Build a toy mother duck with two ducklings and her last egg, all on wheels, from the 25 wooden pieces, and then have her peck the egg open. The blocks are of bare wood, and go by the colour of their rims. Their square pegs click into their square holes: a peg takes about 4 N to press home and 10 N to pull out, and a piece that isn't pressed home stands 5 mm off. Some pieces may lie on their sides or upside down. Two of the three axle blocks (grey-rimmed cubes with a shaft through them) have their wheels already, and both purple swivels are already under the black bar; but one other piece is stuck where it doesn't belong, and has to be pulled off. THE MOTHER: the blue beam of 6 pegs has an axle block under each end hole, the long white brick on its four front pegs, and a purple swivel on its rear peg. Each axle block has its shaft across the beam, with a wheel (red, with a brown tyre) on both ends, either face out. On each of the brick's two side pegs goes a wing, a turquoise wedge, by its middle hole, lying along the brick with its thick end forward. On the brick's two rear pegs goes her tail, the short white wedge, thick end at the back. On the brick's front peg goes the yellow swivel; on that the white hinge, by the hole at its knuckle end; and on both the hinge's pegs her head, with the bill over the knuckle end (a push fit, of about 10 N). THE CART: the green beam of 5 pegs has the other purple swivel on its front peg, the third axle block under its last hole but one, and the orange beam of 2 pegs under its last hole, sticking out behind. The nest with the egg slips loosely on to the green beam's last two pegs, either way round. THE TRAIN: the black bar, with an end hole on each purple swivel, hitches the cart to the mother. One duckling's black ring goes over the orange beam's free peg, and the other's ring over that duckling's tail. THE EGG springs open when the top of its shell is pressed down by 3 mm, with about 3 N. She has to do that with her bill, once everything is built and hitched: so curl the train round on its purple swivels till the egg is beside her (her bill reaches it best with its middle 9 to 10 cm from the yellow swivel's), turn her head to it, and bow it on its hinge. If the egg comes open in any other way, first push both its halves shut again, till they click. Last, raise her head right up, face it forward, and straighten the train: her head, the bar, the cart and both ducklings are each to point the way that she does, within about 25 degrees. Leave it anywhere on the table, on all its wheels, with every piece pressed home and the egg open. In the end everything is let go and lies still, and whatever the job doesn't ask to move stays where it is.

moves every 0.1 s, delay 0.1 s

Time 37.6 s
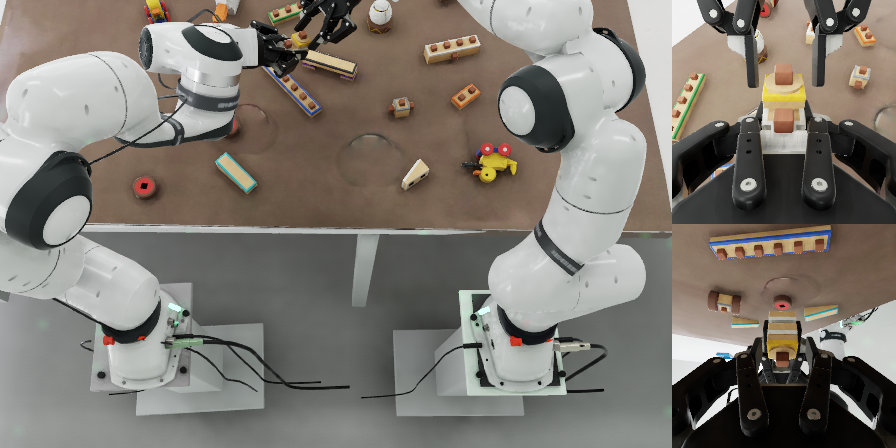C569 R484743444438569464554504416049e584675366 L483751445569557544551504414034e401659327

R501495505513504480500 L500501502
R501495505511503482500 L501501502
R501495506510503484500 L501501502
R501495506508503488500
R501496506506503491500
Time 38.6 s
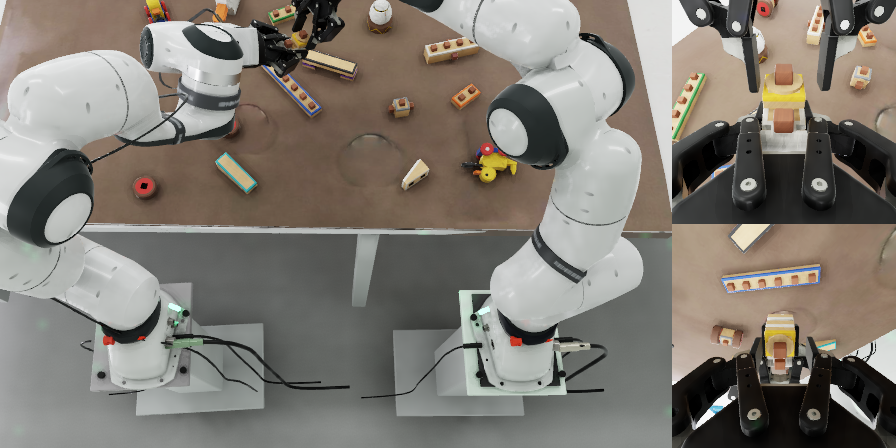C569 R484743444461589479553503415049e579672360 L483752446569557544552503414034e402659327

R500496504
R500497502
hold
hold
hold
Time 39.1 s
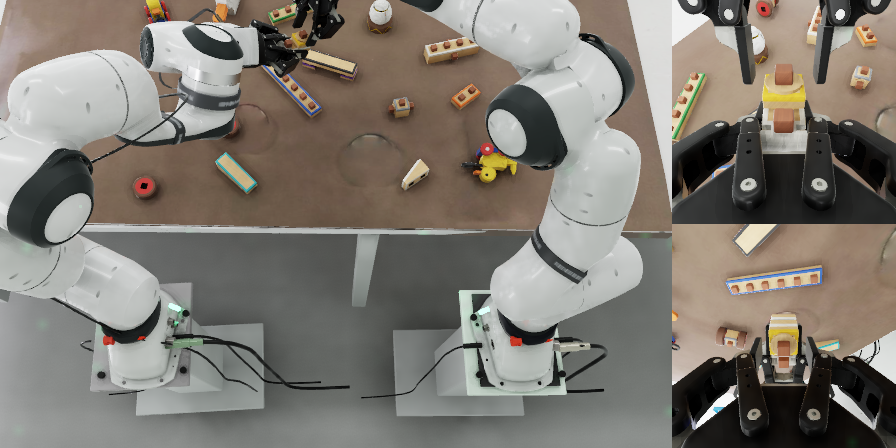C569 R484741445461590480551504414049e578672360 L483752446569557544552503414034e402659328

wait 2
R500502500
R499503500501500499500
R498505499
R497507498502500499500
R497508498
R498510498
R500508497
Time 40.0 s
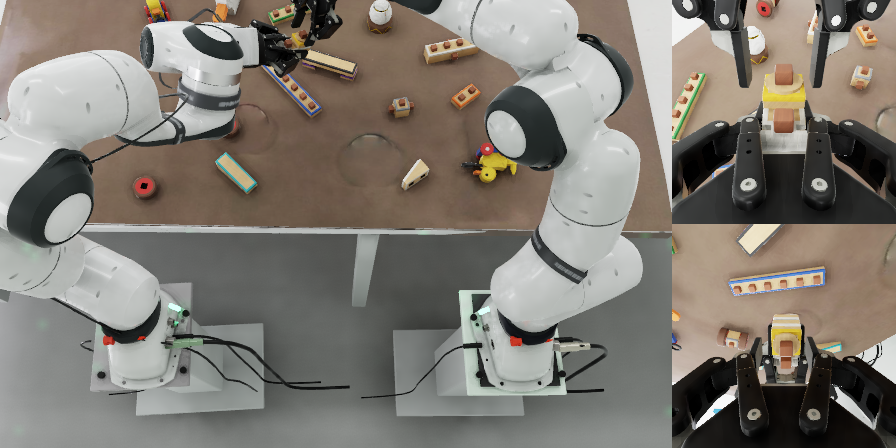C569 R483742445461591482552505414049e578672359 L483752446569557544552504414034e402659328

R501507498
R501505498
R501504498
R501504498
R501504498
R501504498
R501502498
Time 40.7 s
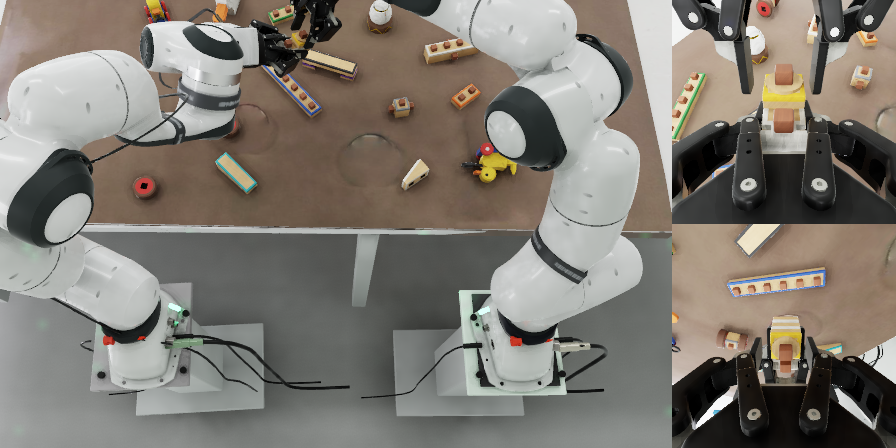C569 R483744445462591482551505414049e578672359 L483752446569557544552504414034e402659328

R500501499500500500460
R500499499500500500460
R500499499500500500460
R500499499500500500464
R500499499500500500469
